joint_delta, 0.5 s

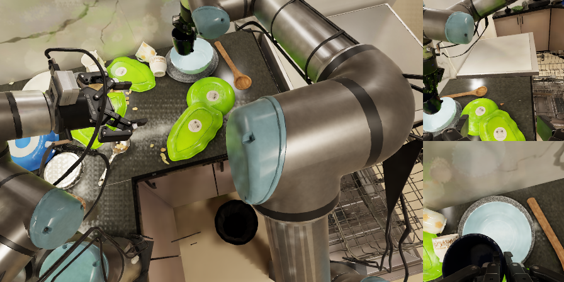R joints 113 -49 62 -122 -87 -164, 721 157 192, 28 17 -94, 14 -98 -14, 9. L joints 70 -130 143 -153 -113 -145, 349 209 338, 53 -61 -59, -83 -50 -23, 88. Camera 77 -10 771, 41 10 -91, 11 -99 -6

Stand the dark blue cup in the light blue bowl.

R510606367547418506491
